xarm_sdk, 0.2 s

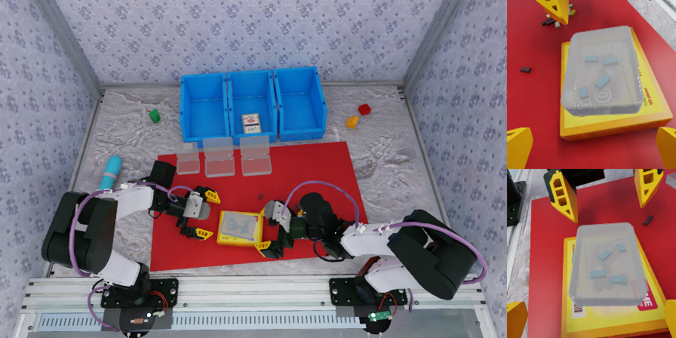R 153 -24 69, 13 90 -41, 98 -18 -9, 93. L 196 117 55, -8 -85 -52, -97 20 -16, 87. Camera -169 -5 950, 50 0 -86, -1 -100 -1
right.set_servo_cartesian([153.3, -23.8, 68.8, -167.5, -65.0, 68.0])
right.set_gripper_position(846)
left.set_servo_cartesian([195.9, 116.7, 55.4, -162.4, -57.0, -116.4])
left.set_gripper_position(788)

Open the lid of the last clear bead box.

right.set_servo_cartesian([160.3, -22.0, 71.1, -169.2, -65.8, 67.7])
right.set_gripper_position(849)
left.set_servo_cartesian([188.4, 111.1, 67.3, -162.8, -59.8, -116.9])
left.set_gripper_position(794)
